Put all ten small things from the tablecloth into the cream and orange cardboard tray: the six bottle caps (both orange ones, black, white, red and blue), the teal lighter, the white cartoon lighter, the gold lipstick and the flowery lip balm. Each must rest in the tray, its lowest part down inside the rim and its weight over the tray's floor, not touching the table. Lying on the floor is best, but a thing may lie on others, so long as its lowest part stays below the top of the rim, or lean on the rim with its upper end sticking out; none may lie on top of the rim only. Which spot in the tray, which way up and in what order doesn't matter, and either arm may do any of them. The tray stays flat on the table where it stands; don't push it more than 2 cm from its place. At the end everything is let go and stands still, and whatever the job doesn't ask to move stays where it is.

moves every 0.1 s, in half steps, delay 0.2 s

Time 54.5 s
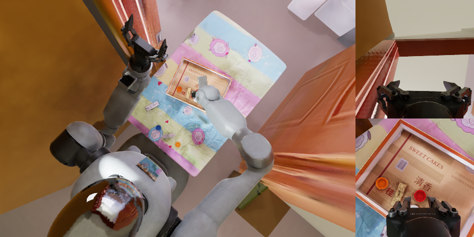C584 R530823315497596527599499515040e570697232 L483644319524405518580510441102e417771249

R463448466502498501507e511448494
R489482488
R505502494
R504502498
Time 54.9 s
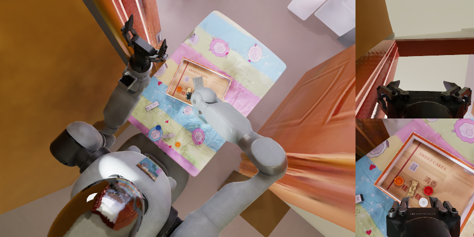C584 R523811310496596528599500516049e573687230 L483644319524405518580510441102e417771249

hold
hold
R493508486498496499500e501504498
R468528451498484496500e505516494
R429548402500468494500e509534487
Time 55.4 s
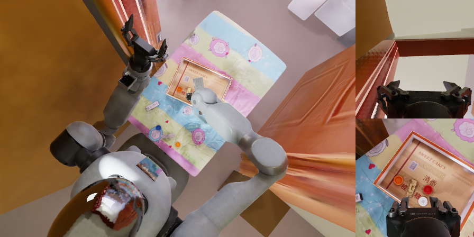C584 R524811309496596528599499516049e574689229 L483644319524405518580510441102e417771249

R387556361501458498500e513550479
R357544341503452505500e512556474
R344522337506452511500e511556472
R348496348508458515500e509552474
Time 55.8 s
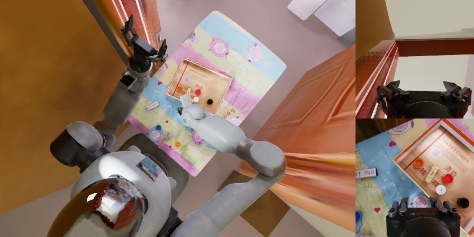C584 R505820287491595530590495543049e575696226 L483644319524405518580510441102e417771249

R370480375508468518500e507540477
R416480420504480514500e506524484
R468492464500492506500e502510491
R494498492
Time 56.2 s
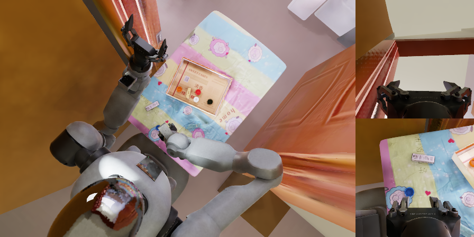C584 R481818263475591532578500563049e577704222 L483644319524405518580510441102e417771249

hold
hold
hold
hold
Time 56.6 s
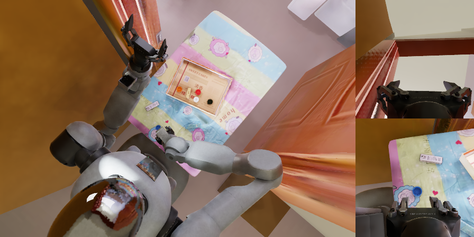C584 R480818263474591532578500563049e576706222 L483644319524405518580510441102e417771249

R492524506
R484548515
R482560518
R483560520
R487546515
R492532512
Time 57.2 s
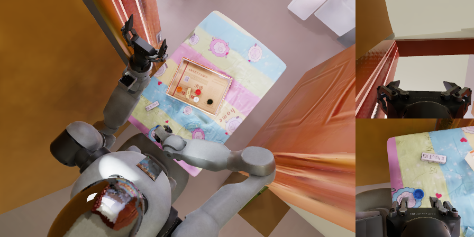C584 R477828266474591532578500563049e573711224 L483644319524405518580510441102e417771249

R496516507500500500460e495522493
R497506503500500500460e501516490
R497500503499502502461
R499498504500500500472
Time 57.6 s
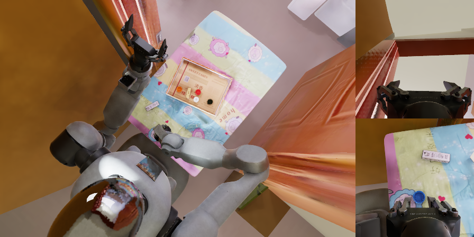C584 R475832267474591532577500563028e570715225 L483644319524405518580510441102e417771249

R500500503500500500472
R500500503500500500472
R500454503
R499410502
R496428505
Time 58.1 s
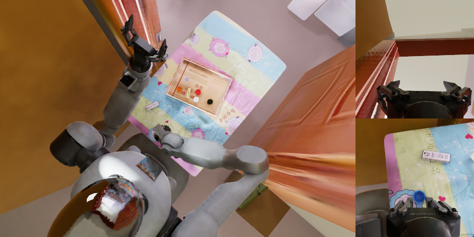C584 R476830266475592531578500563028e571715225 L483644319524405518580510441102e417771249

R496474502
hold
hold
hold
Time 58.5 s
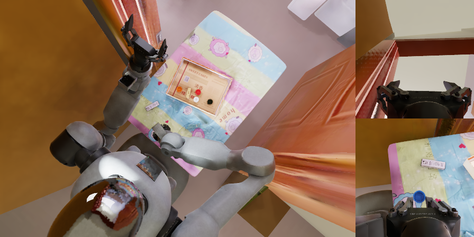C584 R475821267474591532578500563028e574709224 L483644319524405518580510441102e417771249

R525492514500496500490
R548486530500492500490
R567488545501492498490
R567492545501492498490e513436503
R568498543501494496490e508438507
R569500546501492496490
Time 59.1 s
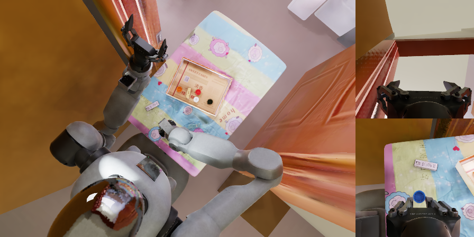C584 R486818274471591530573501568028e577699223 L483644319524405518580510441102e417771249

R563500543501492498490
R569500546501492498490
R568502543501492498490
R569502546501494498490
